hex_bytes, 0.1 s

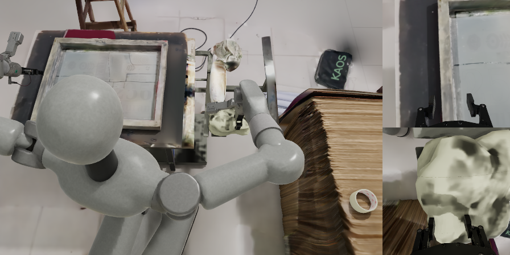R 204 1189 541, 0 100 4, 0 -4 100, 48. L -691 1082 727, 2 88 48, 100 0 -5, 53. Camera 1227, 0 92 39, 100 0 0

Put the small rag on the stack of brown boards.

8008008008008008005478008008008008008003F6
